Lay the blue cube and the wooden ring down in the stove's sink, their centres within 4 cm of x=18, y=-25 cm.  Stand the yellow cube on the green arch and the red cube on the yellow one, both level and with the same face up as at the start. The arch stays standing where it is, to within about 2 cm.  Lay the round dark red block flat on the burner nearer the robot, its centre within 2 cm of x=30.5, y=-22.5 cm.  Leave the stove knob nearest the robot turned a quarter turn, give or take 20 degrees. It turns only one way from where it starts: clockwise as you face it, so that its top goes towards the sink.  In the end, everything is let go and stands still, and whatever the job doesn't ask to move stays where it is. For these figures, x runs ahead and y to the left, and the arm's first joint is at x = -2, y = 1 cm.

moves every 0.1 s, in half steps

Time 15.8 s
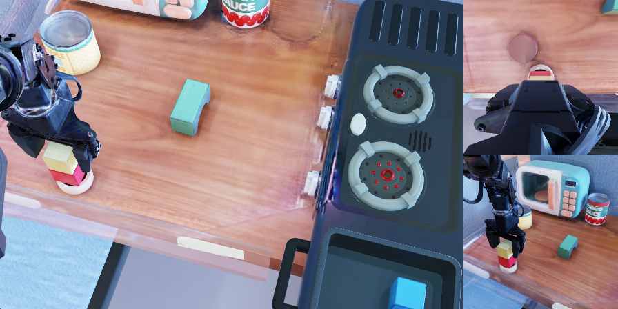C561 R453639326499600500404499529049

R500506498498500500460
R500502500498500500460
R500500500500500500473
R500500500500500500473
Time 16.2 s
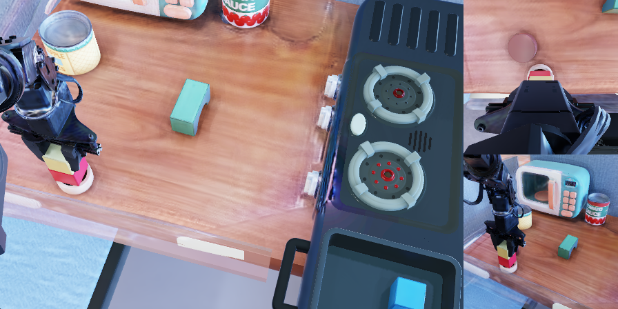C561 R453639325499600500404499529028

R500502500498500500473
R508476508502500500490
R517452516504502501490
R517450514
R513450515506500501490
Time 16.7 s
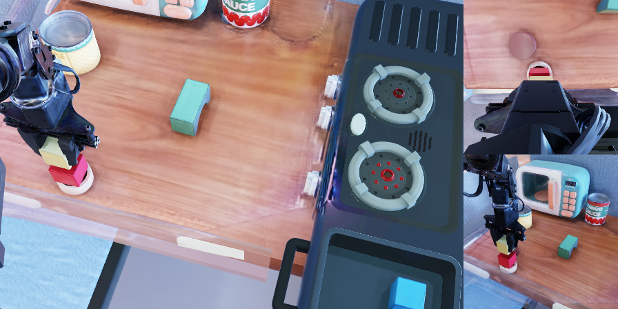C561 R453635325499600497404500529029

R512468509
R508484508
R505490503
R505492503
R505492503
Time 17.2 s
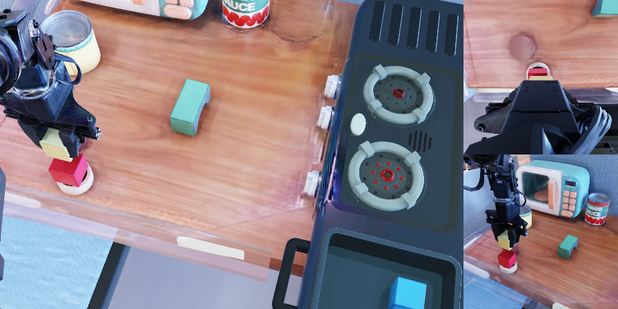C561 R454633326499600498404500529029

R505492503
R503494503
R503496503
hold
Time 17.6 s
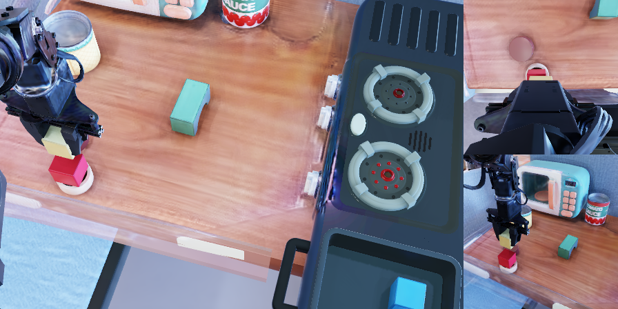C561 R455632326499600499404499529029

hold
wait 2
R516504510
R531510518498500500490
R549512528
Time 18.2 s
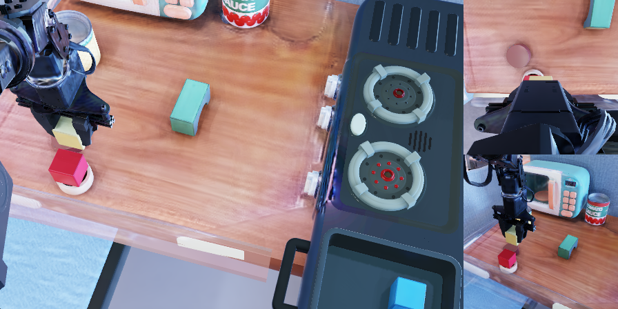C561 R458631329499600501404499528029

R556510534498506501490
R559510535498508501490
R559512535496506501490
R561512535496504501490
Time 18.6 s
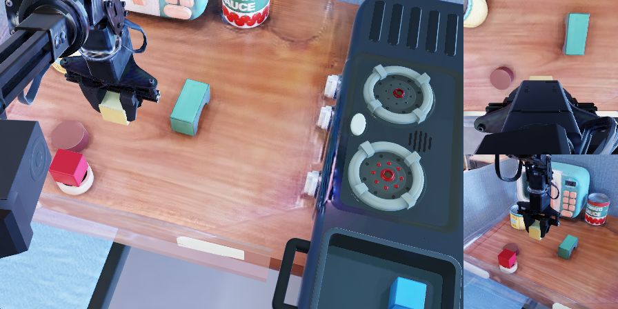C561 R470631337499600501404499529029

R561514535498506501490
R561518535498506501490
R556522532
R537520519498504501490
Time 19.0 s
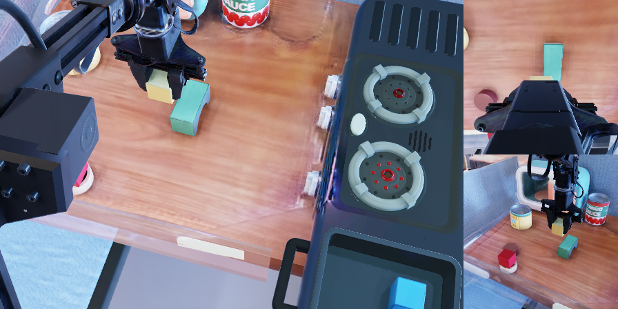C561 R480633344499600501405499531029

R526528512
R521530515
R520532513
R516528510500504502490
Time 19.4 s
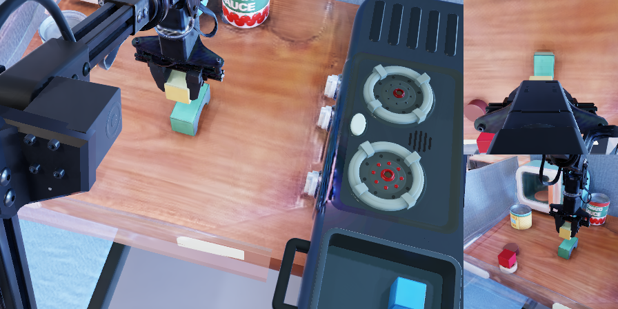C561 R485637347499600499405499531029

R510518509
R504518501
R500522498
R499524496496500501490
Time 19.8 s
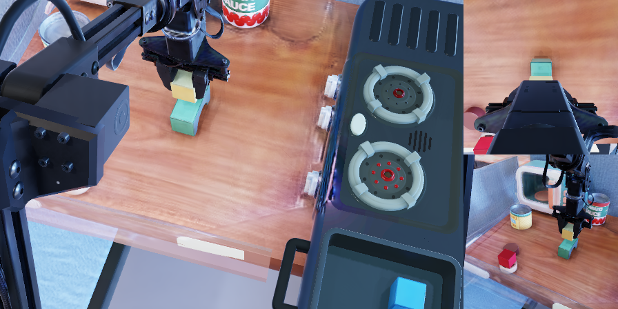C561 R486638348499600501405499532029

R499524496
R499524496
R501524494
R501518496
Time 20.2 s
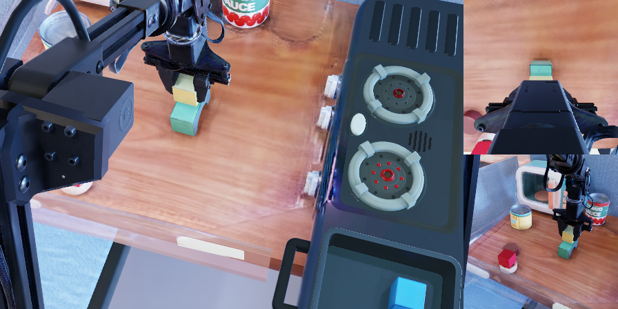C561 R486641349499600501405499532029

R499512496
R499512496
R499510498
R499510496
R499510496
R499508498
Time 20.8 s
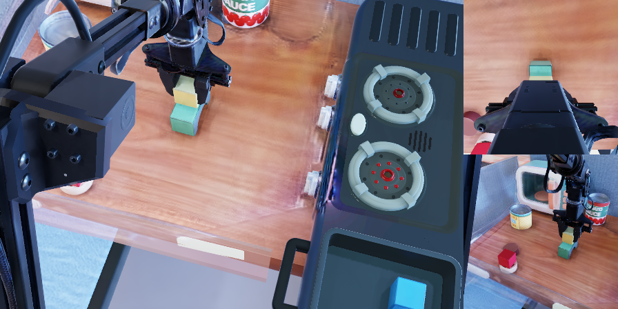C561 R486641349499600501405499532029

R500506498
hold
hold
hold
hold
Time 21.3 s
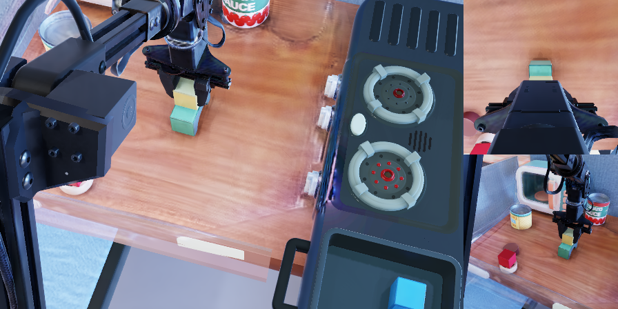C561 R486642348499600501405499532029

R498500500500500502529
R500500500500500502529
R500500500500500500523
R500498500500500500505
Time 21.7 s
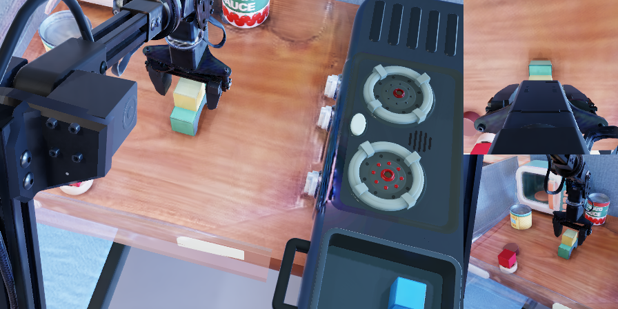C561 R486642348499600501405499532056

hold
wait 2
R499478494
R499458487498500500500
R484446482498498500500
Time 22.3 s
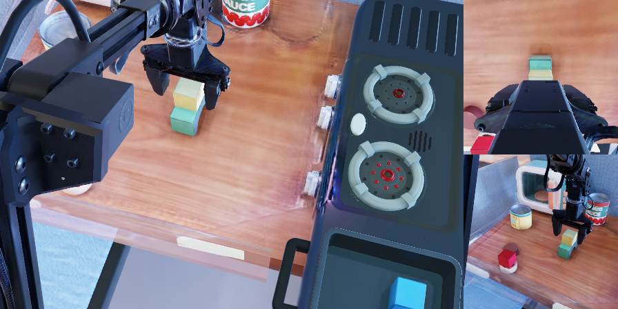C561 R486640347498600499405499532056

R470436480
R455452475505496497500
R449472471507496498500
R436488468503492497500
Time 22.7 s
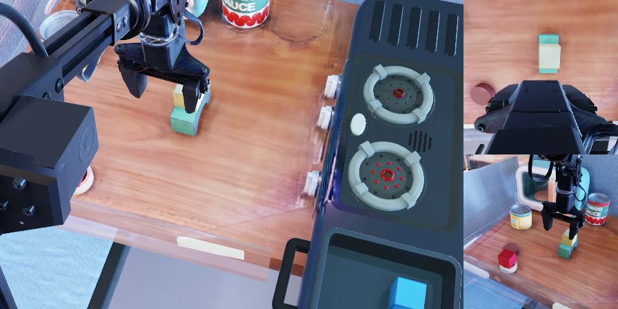C561 R479632340498600498405498532056

R435496470503492497500
R433502470502492499500
R435506470502494499500
R435506470502492499500
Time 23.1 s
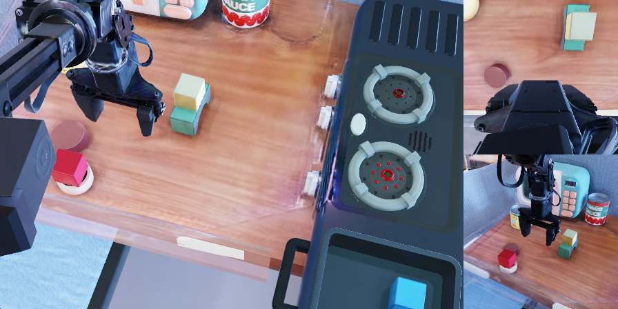C561 R469634334498600499405499530056

R439506471502492499500
R457502481502494499500
R466500486
R468502486
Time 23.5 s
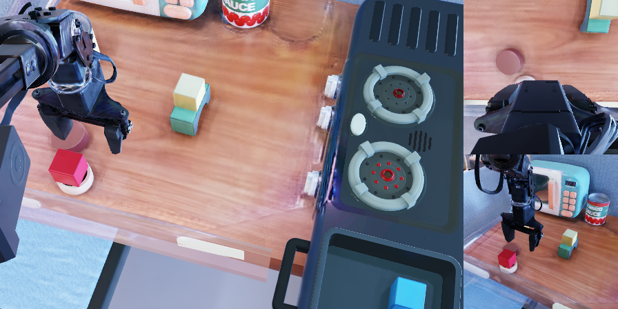C561 R460636329498600499404499528056

R469504484
R472502489502494499500
R479498493
R483500494
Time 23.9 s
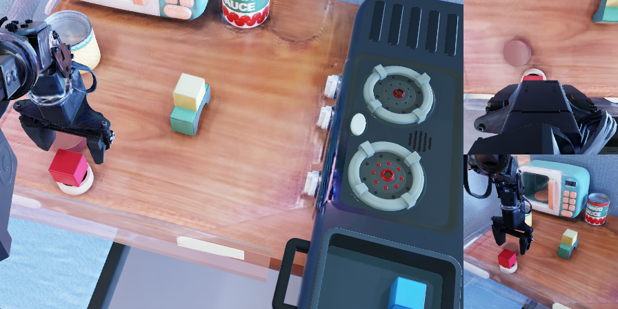C561 R456637327499600498404499526056

R483502494
R483502492
R485502494
R485502494
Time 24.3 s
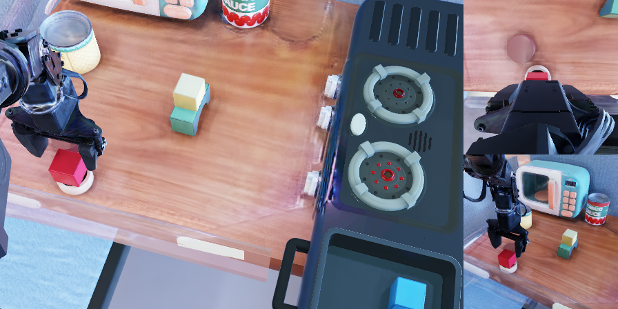C561 R454638326499600499404499526056

R490498498
R494496499
R496496501
R496496499
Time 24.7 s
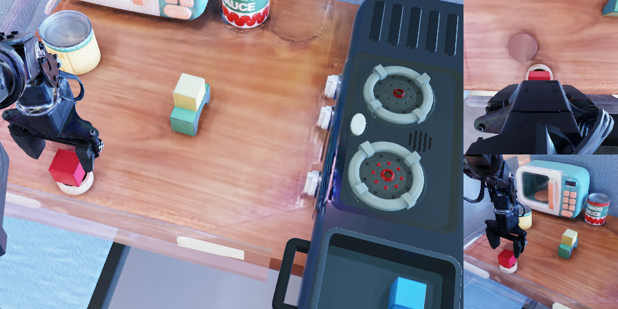C561 R453638325499600499403499526056

R496496501
hold
hold
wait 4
R499522498498498501500
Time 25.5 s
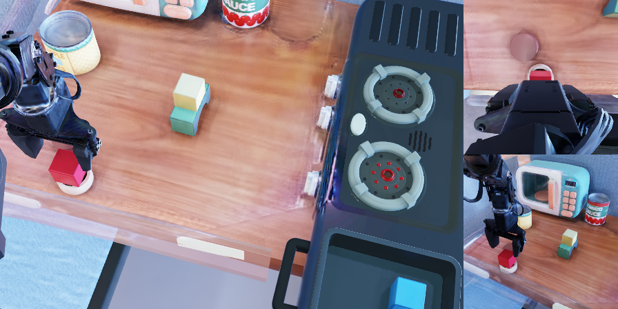C561 R453638326499600500403499526056

R497544495
R499548494
R500548492494500501500
R499528496496500501460
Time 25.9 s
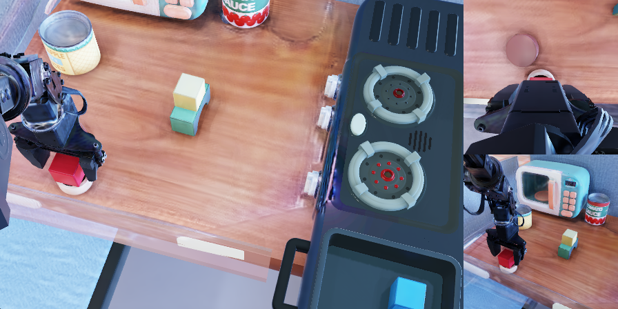C561 R453645326499600501403499526056

R499514496496498501460
R499506498498500500460
R499504498498500500471
R499504498498498501471
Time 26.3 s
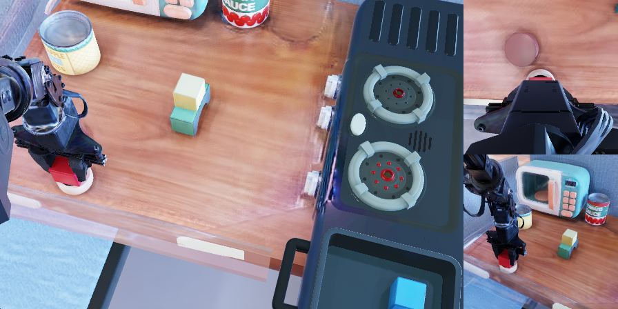C561 R453646325499600501403499525030

R499506498496498501471
R509482506500502500490
R516456518504504501490
R517450516
R512450517506502501490
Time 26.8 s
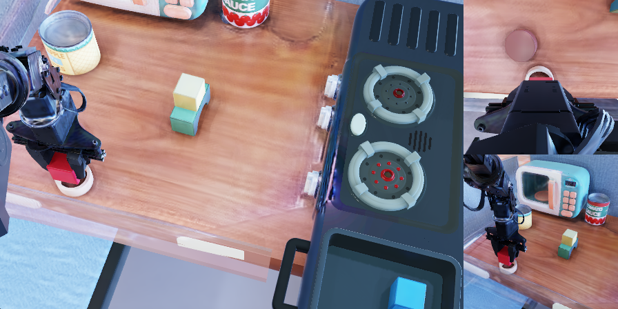C561 R453642325499600498403500524030

R511468513
R506484508
R505490505
R505492505
R505492503
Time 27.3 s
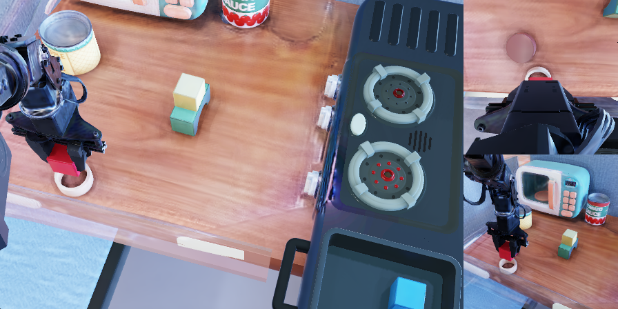C561 R454640326499600498403500525030

R505492505
R503494503
R501496502
hold
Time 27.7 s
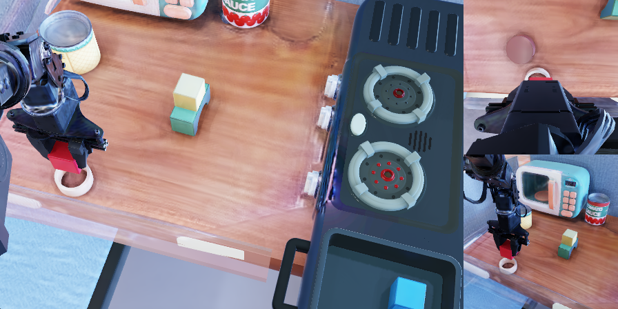C561 R454639326499600499403499525030

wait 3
R515498508
R527496515498502500490
R541490524496506499490
R548484532
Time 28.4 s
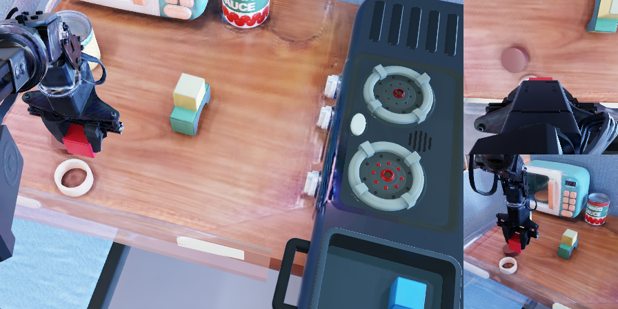C561 R460635330499600500403499526030

R552486533498506500490
R554488532498508500490
R554488532498506500490
R554488532
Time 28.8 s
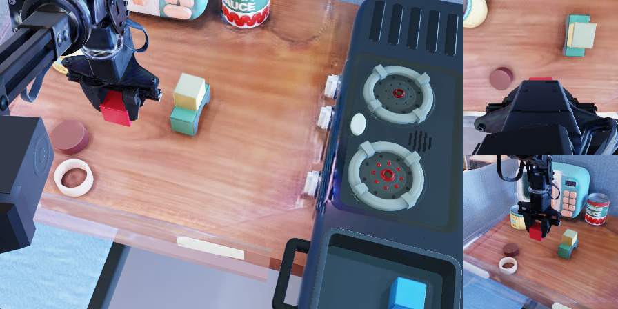C561 R469632337499600500404499528030

R554488532498506501490
R554488532498508501490
R556494532498506500490
R554498532
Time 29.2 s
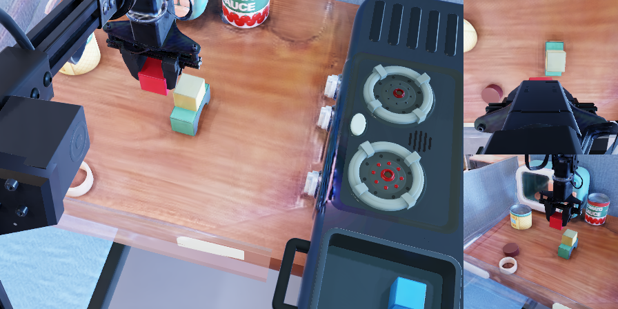C561 R480627345499600501405499531030

R535506519
R523520514498504501490
R520530513498502500490
R520532513
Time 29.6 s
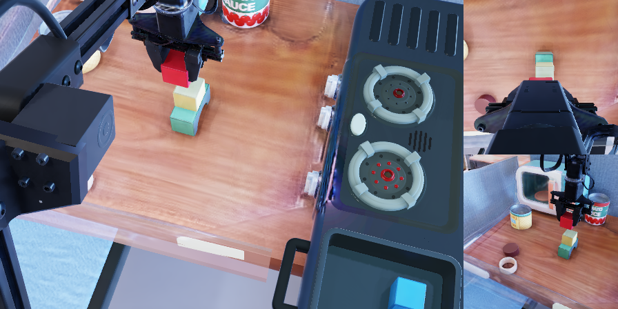C561 R485629348498600500406499533030

R515526508
R508524502
R503522497
R499524496496502501490
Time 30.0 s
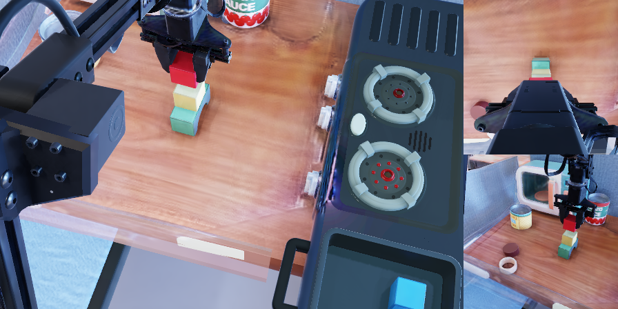C561 R487631349499600501406499533030

R499524496
R499526494
R499524494
R499520494
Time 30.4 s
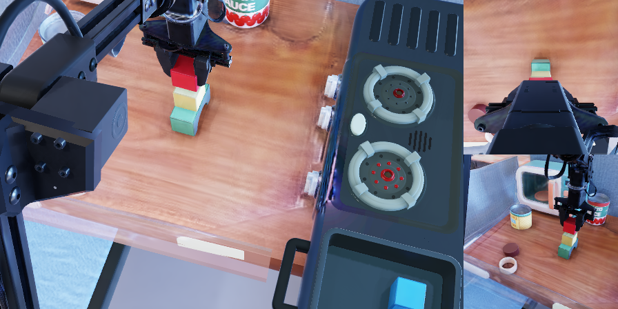C561 R487634349499600501406499533030

R498516493
R499510496
R497512495
R499510496
R499510496
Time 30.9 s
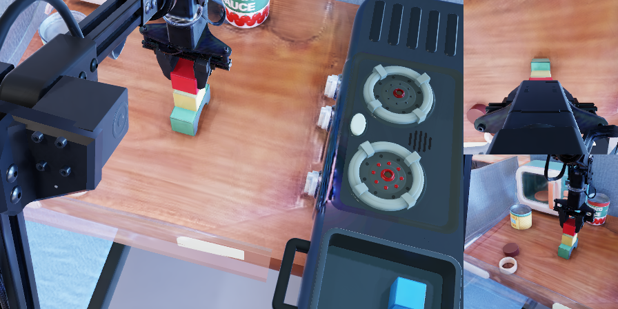C561 R487634349499600501406499533030

R499508496
R498504500
hold
hold
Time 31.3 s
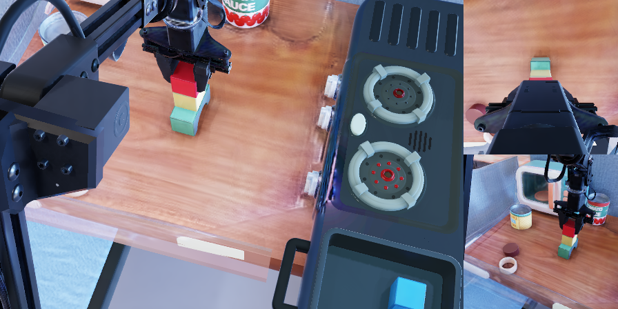C561 R486635349499600500406499533030

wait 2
R500500500500498500527
R500500500498498500527
R500500500500500500522
R500500500500500500505
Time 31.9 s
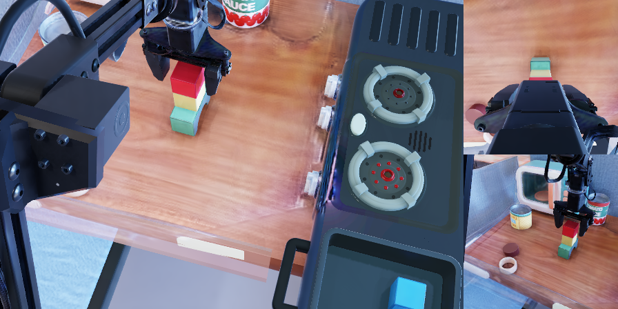C561 R486635349499600500406499533055

hold
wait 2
R500476498
R499450494503498497500
R485444484500498498500
